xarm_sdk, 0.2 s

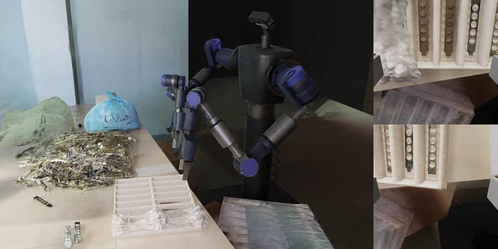R 466 112 165, 18 22 -96, -15 -96 -24, 86. L 525 383 175, 14 -3 -99, -18 -98 0, 85. Camera 979 1676 879, -32 -88 -34, -94 34 0
right.set_servo_cartesian([465.6, 112.3, 165.1, -165.7, -8.1, -10.7])
right.set_gripper_position(808)
left.set_servo_cartesian([524.9, 383.4, 175.0, 179.9, -7.9, -10.2])
left.set_gripper_position(801)

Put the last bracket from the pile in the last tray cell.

finish()
